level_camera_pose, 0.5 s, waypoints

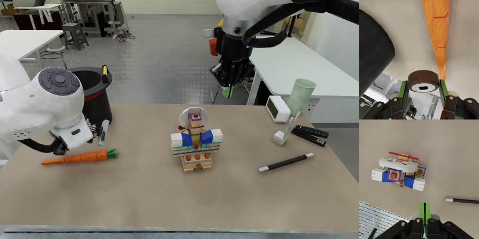R 142 294 500, -2 100 3, 92 1 38, 0. L -374 472 470, -42 84 35, 5 41 -91, 51. Camera 562, 1 62 78, 100 -1 0
R535573375498600503592501538000 L406618367458584535505541409051

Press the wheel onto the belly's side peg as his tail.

R517578376500600501589500546000 L422618364461581544523554419011
